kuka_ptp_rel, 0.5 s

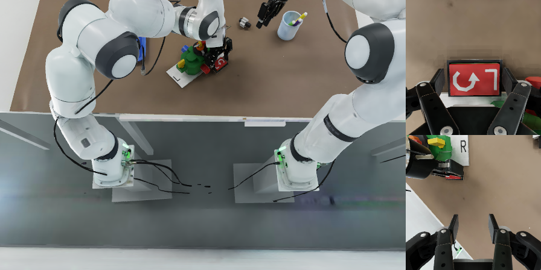R joints 56 -4 -45 -118 20 103 -35, 451 -226 193, -29 31 -91, 60 -68 -42, 47. L joints -58 22 6 -112 -23 131 106, 383 -70 17, -19 -17 -97, -67 74 0, 77. Camera -281 14 1001, 31 -1 -95, 1 -100 1

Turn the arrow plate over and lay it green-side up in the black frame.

R: GRIP(47.7)
L: PTP_REL {A1 -0.01, A2 -0.03, A3 0.00, A4 0.24, A5 -0.06, A6 -0.23, A7 0.21}
L: GRIP(21.4)
